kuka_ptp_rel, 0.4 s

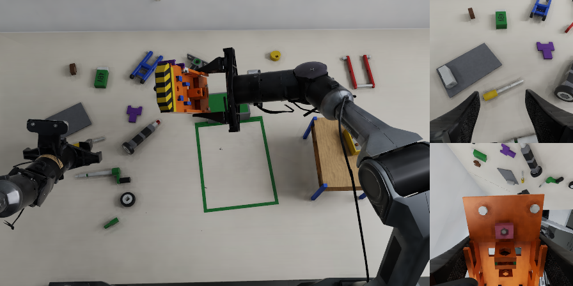R joints 18 118 -82 86 62 37, 395 27 215, 10 95 -30, -90 -5 -44, 80. L joints 9 98 -28 31 -18 -20, 354 323 71, 70 -4 -71, -8 -100 -2, 60. Camera 3 3 850, 41 -1 -91, -2 -100 0

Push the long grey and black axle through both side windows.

R: GRIP(38.5)
L: PTP_REL {A1 1.87, A2 5.09, A3 0.73, A4 14.34, A5 -10.55, A6 1.39}
L: GRIP(59.8)
